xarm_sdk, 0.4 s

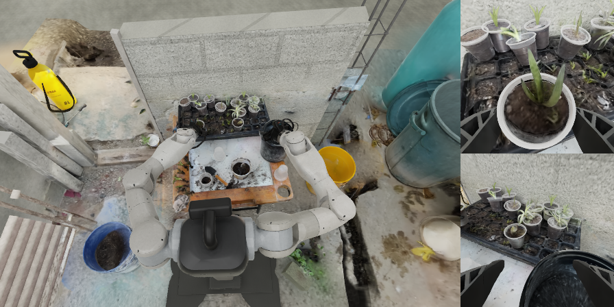R 569 -290 269, 77 35 -54, 41 -91 1, 82. L 687 76 162, 73 -24 -64, -30 -95 1, 62. Camera -151 -49 1328, 49 -3 -87, -8 -100 -1
right.set_servo_cartesian([568.9, -289.8, 269.0, 179.5, -57.6, 24.9])
right.set_gripper_position(844)
left.set_servo_cartesian([686.6, 76.4, 162.1, 179.4, -49.8, -17.2])
left.set_gripper_position(640)

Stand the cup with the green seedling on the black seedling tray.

right.set_servo_cartesian([569.0, -289.8, 269.2, 179.6, -57.6, 24.8])
right.set_gripper_position(849)
left.set_servo_cartesian([701.6, 83.6, 133.3, 179.2, -49.9, -12.7])
left.set_gripper_position(503)
